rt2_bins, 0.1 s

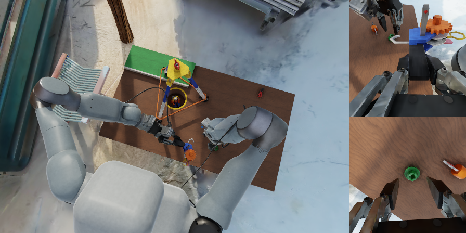R 339 -246 189, -10 -16 -98, 84 -54 1, 48. L 283 -62 285, -12 -86 -49, -99 6 14, 24. Camera 115 -83 1541, 23 7 -97, 30 -95 0

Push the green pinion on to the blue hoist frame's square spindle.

0 128 128 126 128 128 128 131 128 128 128 128 128 128 255
